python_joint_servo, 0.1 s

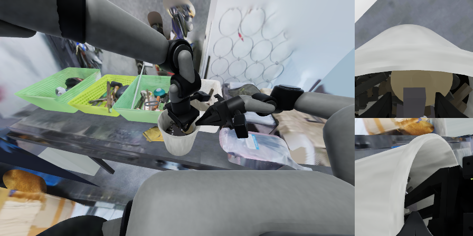R joints -26 84 -31 -145 -5 -44 -33, 300 -8 156, -15 88 -44, 26 47 84, 0. L joints -111 38 -98 -115 117 56 9, 329 39 105, 3 -10 -99, -80 -59 4, 31. Torso joints 708. Base. Camera 62 59 424, 70 0 -72, 0 -100 0
right.servo_j([-0.457, 1.467, -0.548, -2.538, -0.089, -0.770, -0.570])
right.gripper.move(0.000)
left.servo_j([-1.941, 0.670, -1.709, -2.004, 2.035, 0.978, 0.165])
left.gripper.move(0.031)
torso.move(0.708)
base.move(0.000, 0.000, 0.000)

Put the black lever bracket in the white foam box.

right.servo_j([-0.455, 1.476, -0.553, -2.540, -0.096, -0.760, -0.585])
left.servo_j([-1.954, 0.663, -1.714, -2.000, 2.033, 0.969, 0.158])
left.gripper.move(0.032)
